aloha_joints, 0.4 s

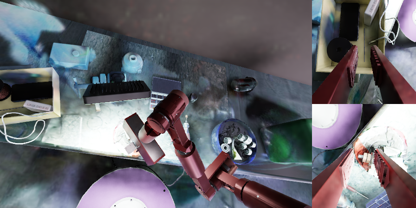R joints 149 -95 -116 -109 12 129 -76, 361 -94 134, -7 7 -100, 94 35 -4, 28. L joints 5 77 -86 -87 -50 123 65, 616 390 246, 0 -47 -88, -100 -1 0, 17. Base. Head -20 72. Camera 327 -21 744, 28 -30 -91, -26 -94 23
[0.090, 1.344, -1.495, -1.511, -0.868, 2.143, 1.131, 0.18, 2.600, -1.657, -2.033, -1.903, 0.214, 2.249, -1.328, 0.30, 0.000, 0.000, 0.000, -0.350, 1.249]

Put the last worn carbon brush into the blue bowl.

[0.090, 1.344, -1.495, -1.511, -0.868, 2.143, 1.131, 0.18, 2.573, -1.808, -2.106, -1.861, 0.017, 2.236, -1.348, 0.31, 0.000, 0.000, 0.000, -0.348, 1.248]
